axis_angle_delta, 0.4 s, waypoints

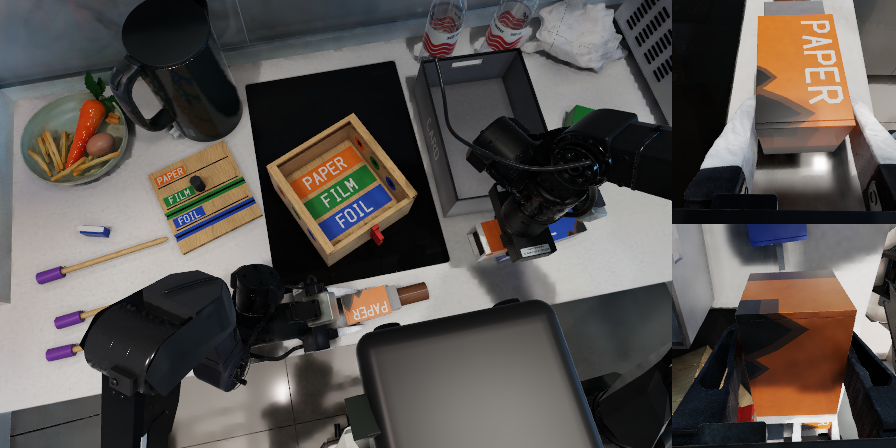R 266 -241 137, -4 -6 -100, -100 5 4, 46. L 226 -6 23, -3 -91 -42, -100 4 -1, 46. Camera 162 40 743, 29 -7 -96, -24 -97 0

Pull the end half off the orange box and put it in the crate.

right position: 5.1 -4.6 3.9; rotation: 0.13 -0.08 -0.99 2.1; gripper: 0.0
left position: -0.2 0.2 -0.1; rotation: 0.30 0.90 -0.32 0.7; gripper: 0.0
